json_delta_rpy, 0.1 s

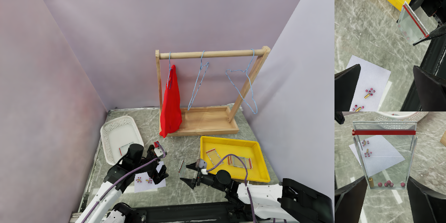R 175 -3 141, 43 90 -8, 90 -44 -2, 66. L 188 108 201, 30 -78 -55, -88 -45 16, 86. Camera -53 73 893, 66 -1 -75, -5 -100 -3

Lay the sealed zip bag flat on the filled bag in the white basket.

{"right": {"position": {"x": 2.5, "y": -0.9, "z": 3.9}, "rotation": {"roll": 0.9, "pitch": 0.0, "yaw": 2.1}, "grip": 0.62}, "left": {"position": {"x": 0.1, "y": -4.0, "z": -1.4}, "rotation": {"roll": -3.0, "pitch": -1.6, "yaw": -2.0}, "grip": 1.00}}
